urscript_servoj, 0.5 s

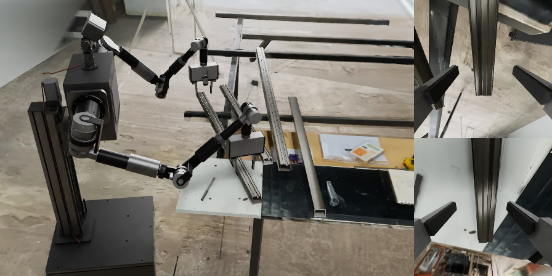R joints 165 -79 -110 -57 28 127 -86, 687 -316 69, 0 -1 -100, 99 15 0, 72. L joints -133 -82 114 -104 -33 137 43, 588 369 68, 0 -1 -100, -99 -14 0, 73. Torso joints 530. Base. Camera 368 -1777 1241, 9 82 -56, 99 -11 0
servoj([2.8731, -1.3801, -1.9228, -0.9933, 0.4854, 2.2147, -1.4956]) # right
rq_move(32) # right
servoj([-2.3131, -1.4365, 1.9849, -1.8165, -0.5742, 2.3945, 0.7498]) # left
rq_move(28) # left
set_torso([0.530])
set_base([0.000, 0.000, 0.0000])

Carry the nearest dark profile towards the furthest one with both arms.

rq_move(31) # right
rq_move(31) # left
set_base([0.003, 0.002, 0.0102])
